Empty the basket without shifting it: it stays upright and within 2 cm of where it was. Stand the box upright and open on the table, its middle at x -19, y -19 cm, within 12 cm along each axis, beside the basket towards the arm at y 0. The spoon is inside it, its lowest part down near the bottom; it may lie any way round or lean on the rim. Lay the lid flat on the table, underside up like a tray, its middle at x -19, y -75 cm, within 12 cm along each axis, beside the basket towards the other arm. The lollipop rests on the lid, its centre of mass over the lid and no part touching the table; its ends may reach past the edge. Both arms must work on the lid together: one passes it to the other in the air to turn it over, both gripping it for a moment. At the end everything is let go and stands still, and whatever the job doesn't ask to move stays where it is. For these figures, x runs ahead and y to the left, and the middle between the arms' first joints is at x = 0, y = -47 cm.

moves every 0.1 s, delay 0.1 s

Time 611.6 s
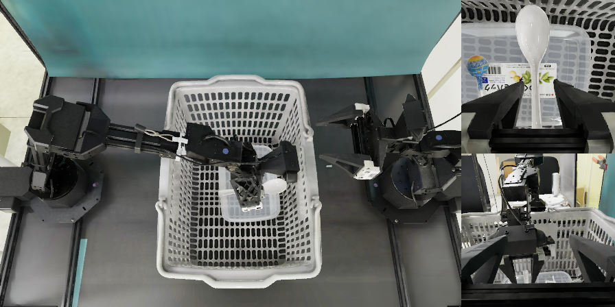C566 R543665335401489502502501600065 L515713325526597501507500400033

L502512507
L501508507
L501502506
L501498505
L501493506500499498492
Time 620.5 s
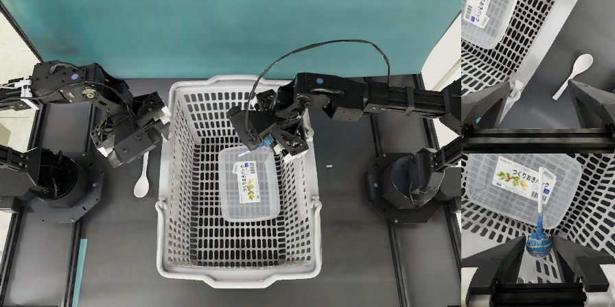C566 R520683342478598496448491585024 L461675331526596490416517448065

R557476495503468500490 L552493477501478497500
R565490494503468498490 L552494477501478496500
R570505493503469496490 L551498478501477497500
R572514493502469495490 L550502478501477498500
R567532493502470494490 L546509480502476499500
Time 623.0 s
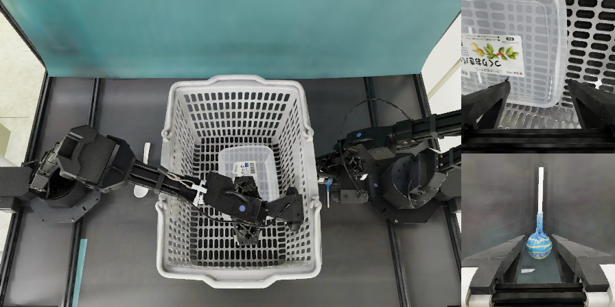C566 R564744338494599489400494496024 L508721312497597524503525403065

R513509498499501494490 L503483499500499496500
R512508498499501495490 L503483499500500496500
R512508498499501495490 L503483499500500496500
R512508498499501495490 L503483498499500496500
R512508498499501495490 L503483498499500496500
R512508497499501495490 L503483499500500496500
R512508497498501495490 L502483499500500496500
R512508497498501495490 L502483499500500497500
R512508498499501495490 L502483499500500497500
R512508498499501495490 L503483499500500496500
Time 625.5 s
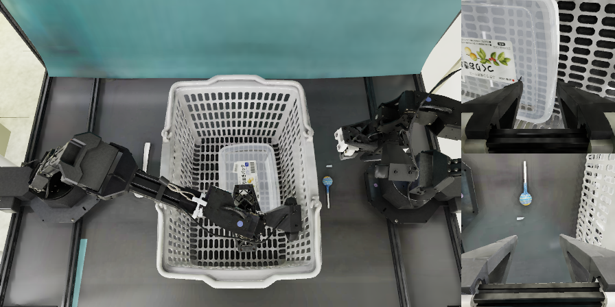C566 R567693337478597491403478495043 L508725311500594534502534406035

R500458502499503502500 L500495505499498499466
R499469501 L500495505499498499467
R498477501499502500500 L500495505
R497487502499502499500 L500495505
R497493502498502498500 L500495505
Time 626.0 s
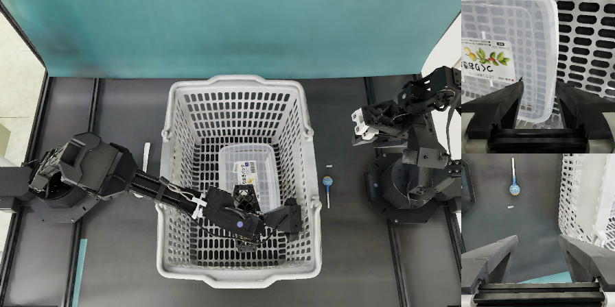C566 R568675337471595493405471495043 L508725311500594533501533406034

R497500502498503497500 L500495505
R497504502498502496500 L500495505
R497506502498502496500 L500495505
R497506501498502496500 L500495505
R496506502498502496500 L500495505
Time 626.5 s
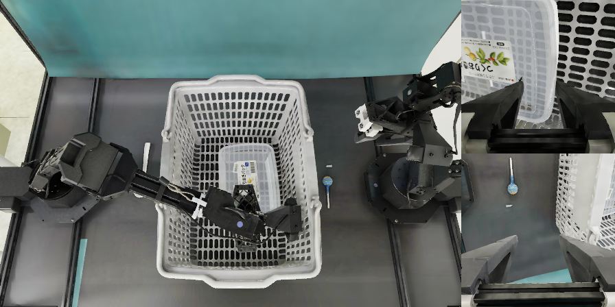C566 R568673337470595493405470496043 L508725311500594533501533406034

R496506502499502496500 L500495505
R496506502499502496500 L500495505
R497506502498502496500 L500495505
R497507502498502496500 L500495506
R496507501498502496500 L500495505
R496507502499501496500 L500495505
R496507502498502496500 L500495506
R497507502498502496500 L500495505
R491500503499502499500 L500494501
R485493503499502502500 L499494498
R476483505500502506500 L499486498
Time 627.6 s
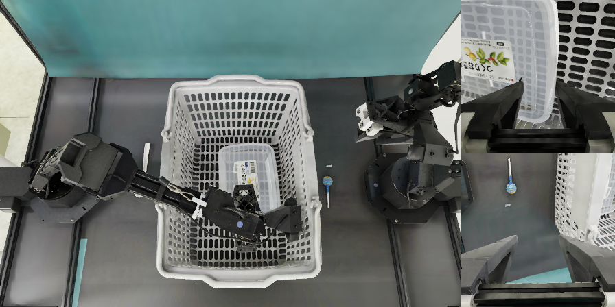C566 R567671337468595493405468496043 L508725311500594534502534406034

R470477506500502509500 L499478498499498498490
R461472507500503513500 L499469499500498494469
R455469507500503515500 L500462503500498491479
R449472508500503515500 L498446506501499484480
R447477507500502515500 L497432509503500479480
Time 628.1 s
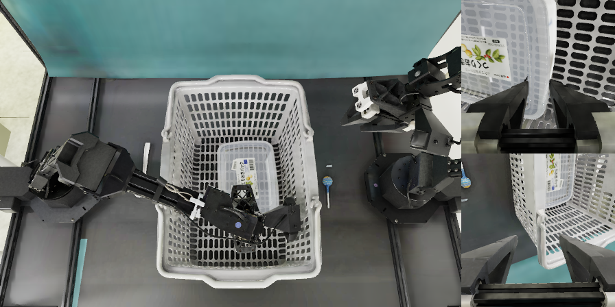C566 R555656339447585496415447496043 L507722311501594534504534406022

R447484506500502513500 L495416509504501472490
R448488505500502512500 L493408511505501469490
R453493504500502510500 L492407511505502468490
R456497505500502508500 L492412512505501470490
R462500505500502506500 L492423511504501474490
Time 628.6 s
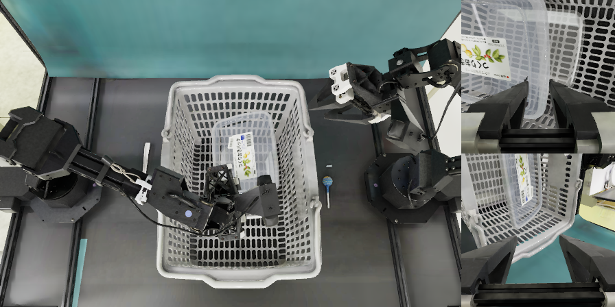C566 R536645340429571499430429495043 L504692315534585541516537409022

R466501504499502505500 L492432510504501477490
R473503503499501504500 L493444509503500482490
R477504503499501503500 L494451507502500485490
R482506502 L495463506501500488490
R486507501 L495471505501500491490
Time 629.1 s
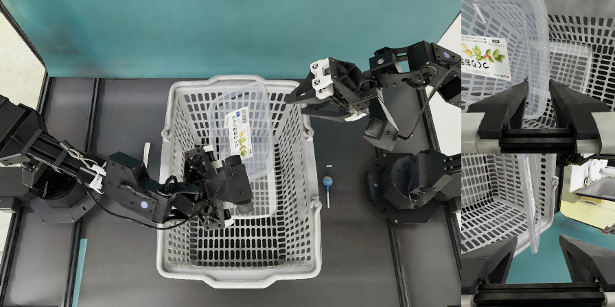C566 R527643341423563500437423495043 L502673317553572544524538410022

R489508501 L496477505501500493490
R491509501 L496481504500500495490
R492509501 L496483503499499496490
R493508501 L496483503499499496490
R493508501 L496483503500499496490
R493509501498501498500 L496483503500499496490
R493509501498501498500 L496483503499499496490
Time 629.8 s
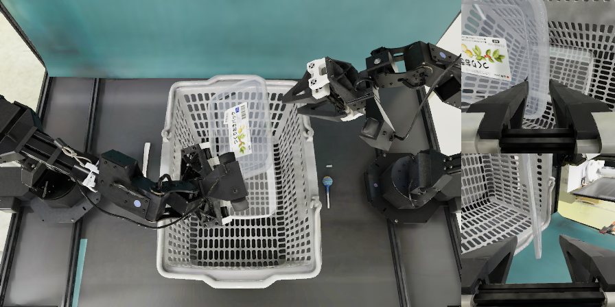C566 R525642341422562500438422495043 L502670317556569545525538411022

R493509501498501498500 L497483503499499496490
R493510502498501498500 L497483503499499496490
R493510501498501497500 L497482503499500495490
R494511501498501497500 L497482503499500495490
R494511502498501497500 L497483503499499495490
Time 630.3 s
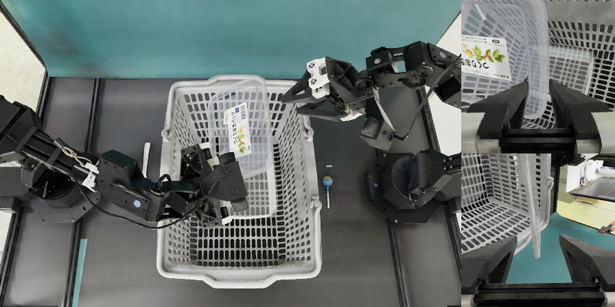C566 R524642341421562500438422495043 L502670317556570545525538411022

R494510502498501497500 L496483504500499496490
R494510501498501497500 L496483504500499496490
R488518501500499498500 L496484504500499496490
R482525502502498499500 L496484504500500496490
R476534502503497499500 L496484503500500496490
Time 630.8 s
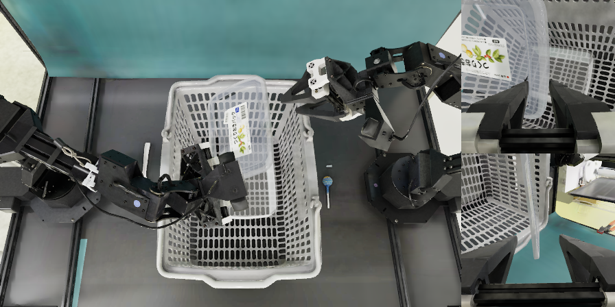C566 R524642341421561500439421494043 L502670317556569545525537411022

R473540501504496499500 L496484503500499496490
R472537501503496498500 L496483504499499496490
R473532501501498497500 L496483503499499496490
R478526502499499496500 L496483503499499496490
R482521501498500496500 L496483503500500496490
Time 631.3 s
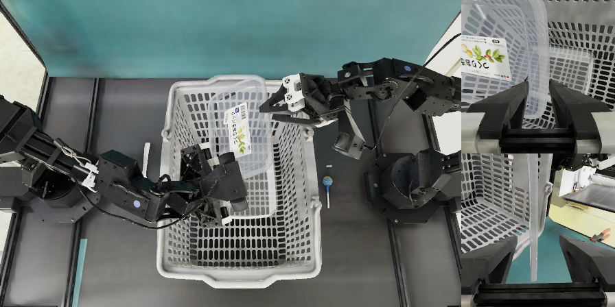C566 R514651341419559500442420485043 L502670317556569545525538411022

R487513501498500496492 L496483503500500496490
R491507501498500496492 L496483503499500496490
R493502501498500496500 L496483503499499496490
R493502502499501496500 L496483503500499496490
R494501503499501496500 L496483504500500496490
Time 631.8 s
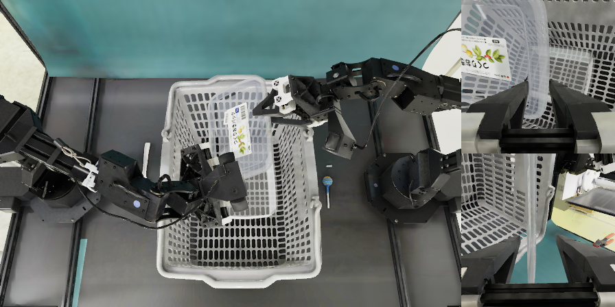C566 R511652341421561498440422485036 L502670317556569545525537411022

R494500503499501497500 L497484503499500496490
R494501502498501498492 L496485503499499496490
R494503502498501499492 L496486503499499497490
R494504503498502499484 L496487503
R494504503498502499484 L497488503
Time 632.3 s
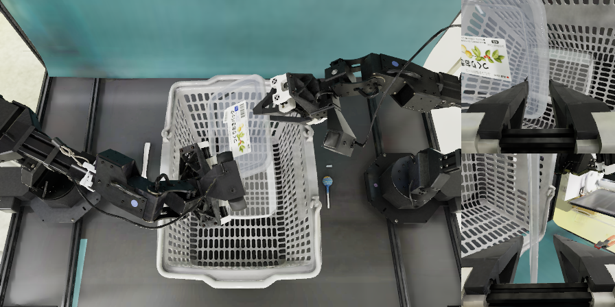C566 R511651341423564498438424484027 L501669317557568545525538411022

R494504503498502499485 L497488503
R494503502498501500488 L497489503
R493502502498501500490 L498490503
R493502501498501500491 L498489503
R493503501498501500495 L498490503
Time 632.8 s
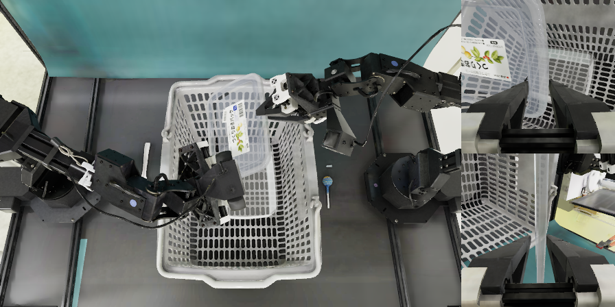C566 R511651342423564499437424484013 L501668317557568545525538411022

R494502501498501500495 L498490503
R494502502498501500495 L498490503
R494502502 L498490503
R494503501 L498491502
R494504501 L499493502
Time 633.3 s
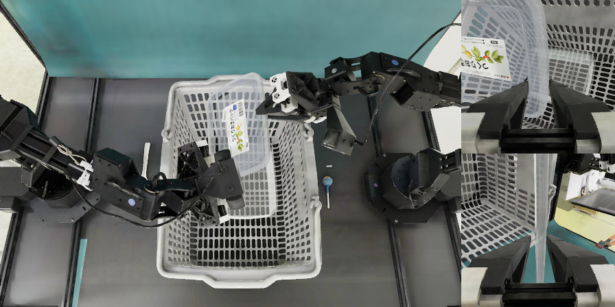C566 R511651342423564498437424485013 L501667317558568545526537411022

R494505501 L499495501
R494506501 L500495502
R494506501 L500495502
R494506501 L500495502
R495505501 L500495502
R496505501 L500495501
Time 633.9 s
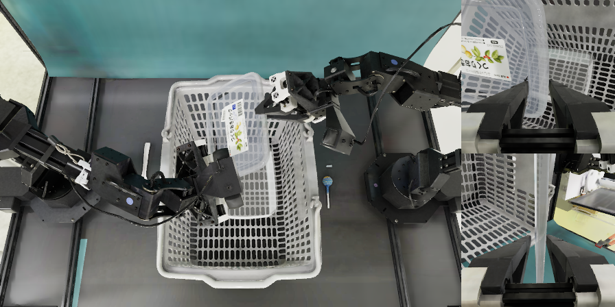C566 R511651342423563498437423485013 L500667317558568545526537411022

R496505500 L501496501
R496505500 L501496501
R496505500 L501496501
R496505500 L501496501
R496505500 L501496501
R496505500 L500497501
R496505500 L501496502
R497503500 L501496502
R498503500 L501496502
R498503500 L501496502
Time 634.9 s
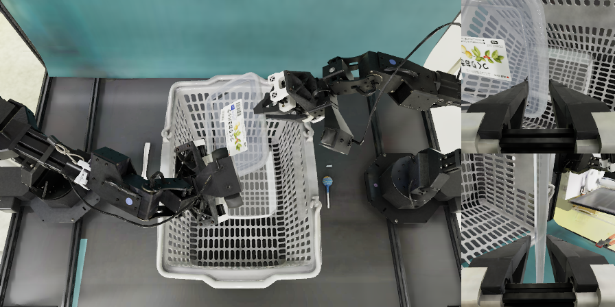C566 R510651342423563498437423485013 L500667317558568545527536411022

R499503499 L501497502
R499503499 L502497501
R499503499 L502497501
R499503499 L502497501
R499503499 L502497501
R499503499 L502497501
R499502499 L502497502
R499502499 L501497502
R499502499 L501498502
R499502498 L501498502
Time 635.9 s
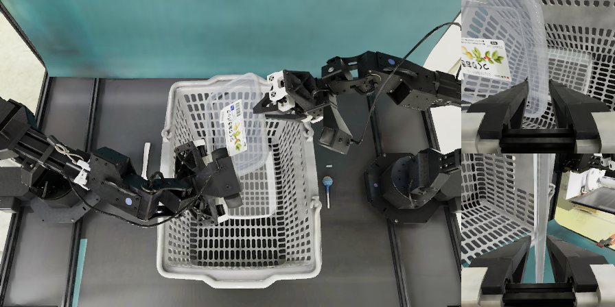C566 R510651342423564498437423486012 L500667317558568545527536410021

R500501498 L501498502
R500501498 L501498502
R500501498 L501498502
R500501498 L501498502
R500501498 L501498502
R500501498 L501498502
R500501498 L501498502
R500501498 L501498502501500500524
R500501498 L501498502501500500524
R500501498500500500492 L500499502501500500519
R502499500501500500494 L498504499
R502499502501501500495 L497504498
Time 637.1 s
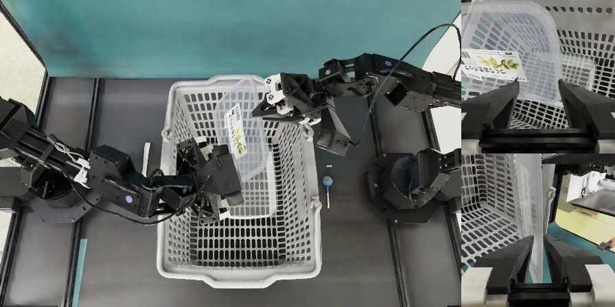C566 R509652341423564497437424486007 L501665318559566545527537411044

R502499503501501500495 L497505498
R502499503 L497505498
R502499503 L493502495
R502499503 L490498493
R502499503 L488494489
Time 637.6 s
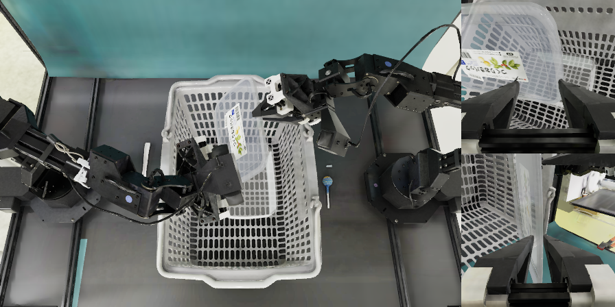C566 R509652341423564498437424486007 L501664319559566546527537411044

R502499503 L487493486
R514496498502500499494 L485494484
R526493493503498497494 L484496484
R545487484506496495494 L483500485
R559484477507495493494 L482504486
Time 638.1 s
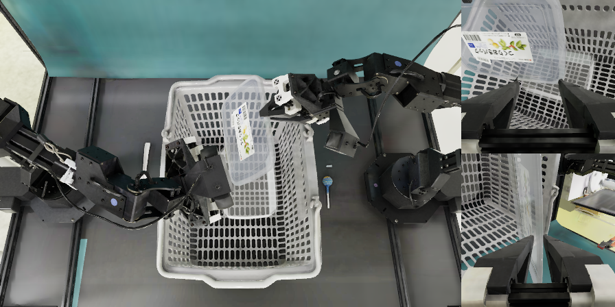C566 R515650340425566499435426483007 L497660316559566546527537411044

R568482473509494491494 L483511486498501503500
R571483473509493490494 L485518486498501505500
R572484473510493489494 L491524488497501507500
R572483473511493490494 L495526489496501508500
R571490469513491488494 L501529490495501509500
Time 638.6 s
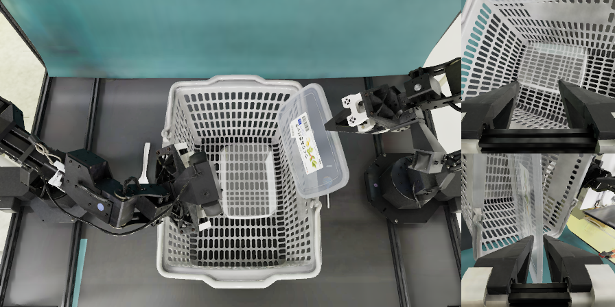C566 R541644330433574501429436470006 L493660312559568544526535410044

R569497466515490486494 L505534491495502511500
R561513462519488483494 L511539492494502513500
R554526460521486482494 L515541491493503514500
R540543460524486480494 L517546490492503515500
R529556460526485478494 L518550489491503516500
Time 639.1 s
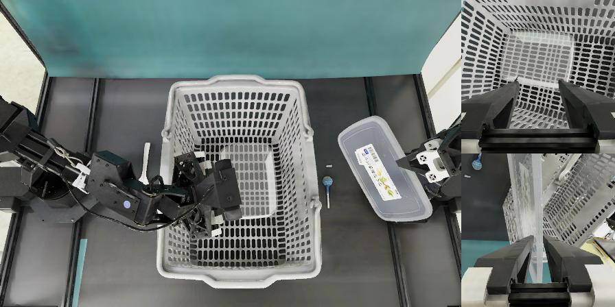C566 R571645313450586506426460446006 L498670310553577536518531407044

R516563463527486478494 L517552489491502515500
R510566466526485478494 L516552490491502514500
R502567470526485477494 L514551490492502512500
R497567474525484476494 L512549492493502511500
R492566478525484476494 L509546493494501509500
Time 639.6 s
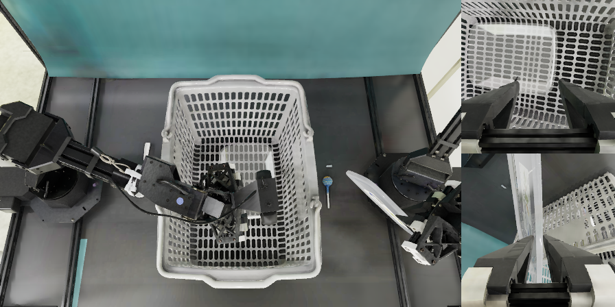C566 R579675293476591534439513422006 L508691308539589523509522403044

R487565482525484476494 L508543493495501508500
R483564485525485477494 L505539493496501507500
R482563488524485477494 L504537494497500506500
R482558489523486479494 L502534494497500505500
R482552489521487480494 L501531494497500505500
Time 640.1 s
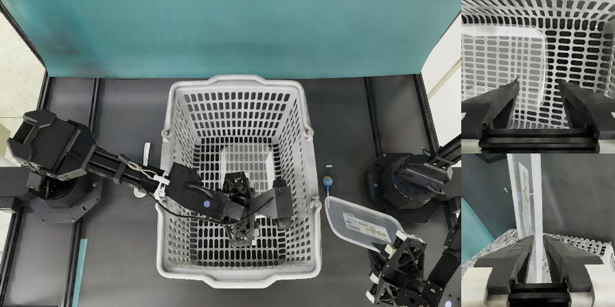C566 R574705283494578562471558424006 L513705307533592519505518402044

R484543491517489483494 L499527495497500505500
R485536493515490486494 L497525496498500505500
R487526495512492489494 L497520495498500504500
R490519496510494491494 L496518495498500504500
R493511499507496493494 L495516495498500504500
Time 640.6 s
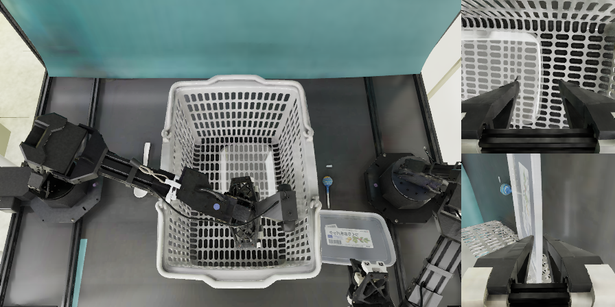C566 R569725278498562578496578438006 L516712307532593517504517401044

R495505501505497495494 L495514496498499504500
R496499503503498497494 L494512496498499504500
R497496503 L493511496498499504500
R498495503 L493509495499499504500
R498495503 L494508496499499503500
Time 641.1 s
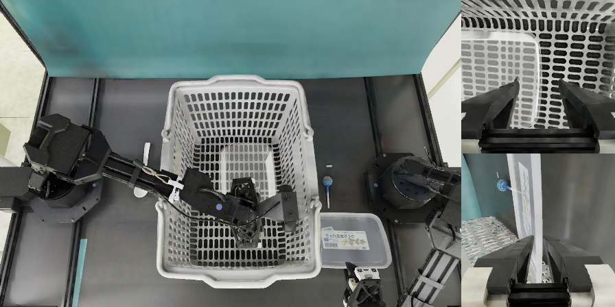C566 R568728277498559581501581441006 L516714307531594517504516401044

R498495504 L494508496499500503500
R498495504 L494508495498500503500
R498495504 L494507495498499503500
R498495504 L493507496499499503500
R498495504 L493508496499499503500
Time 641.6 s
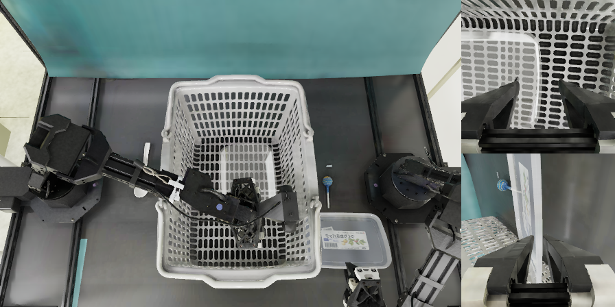C566 R568728277498559581502581441006 L516714307531594516504516401044

R498496503 L493507496499499503500
R499497502 L493507496499499503500
R500498501 L493507496499499503500
L493507495498499503500
L493507495498499503500
L493508495498499503500
L493508496499499503500
L493508496499499504500
L493508495499499504500
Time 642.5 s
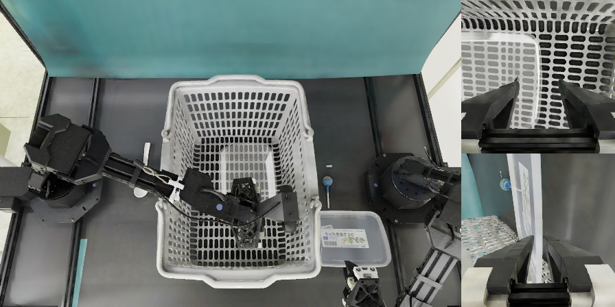C566 R567727278498558581503582442006 L516714307531593517504516401044

L493508495498499503500
L493508495498499503500
L493508495498499503500
L493507496498499503500
L493508496499499503500
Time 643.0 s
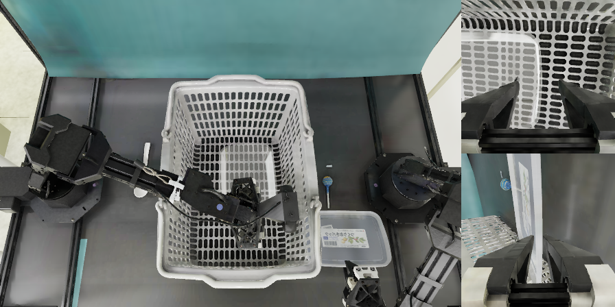C566 R567727278498558581503581442006 L516714307531593517504516401044

L492508496499499503500
L492508496499499503500
L492508496499499504500
L492509495498499504500
L492508495498499504500
L493507495498499503500
L493508496499499503500
L493507496499499503500
R499510499 L491518498499500503500
R499520499 L488529500498501503500
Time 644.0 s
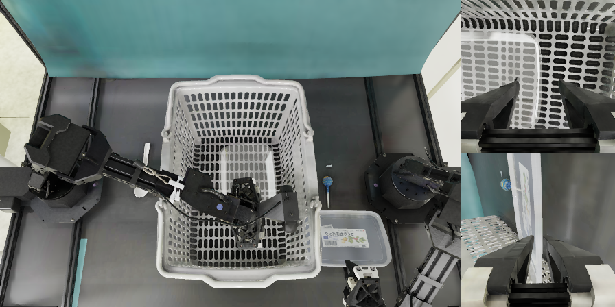C566 R567727278498558581503581442006 L516714307531594517504516401044

R500526498500500500540 L485539503499502504500
R501527498501501500540 L483543504499502504500
R501524497501501500539 L485538504499501504500
R501523496501501500519 L487535502499500504500
R500520495500501500506 L488528500499499505500
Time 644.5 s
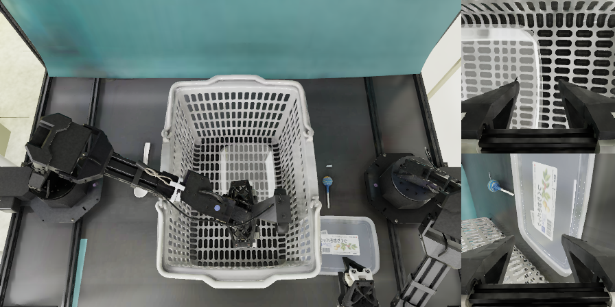C566 R567735277498558581503581442048 L515724309533593515501516401044

R500517494 L488523499499499505500
R500511487 L488517499499498505460
R500506480 L488515499499498505460
R500502475 L488514498499498504471
R501501474 L488513498499498504491
